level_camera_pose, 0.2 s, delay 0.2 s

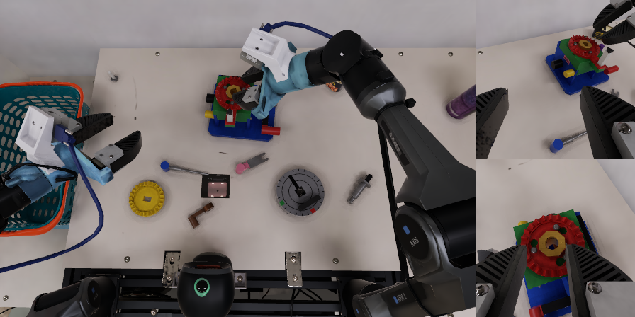R 7 530 316, -63 74 25, 40 3 92, 37. L -227 491 206, 56 45 69, 82 -19 -54, 69. Camera 685, -1 96 29, 100 1 0
R502633329437574525540503592037 L443623301556545569582481446069

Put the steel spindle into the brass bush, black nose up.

R514636321448582523560516578037
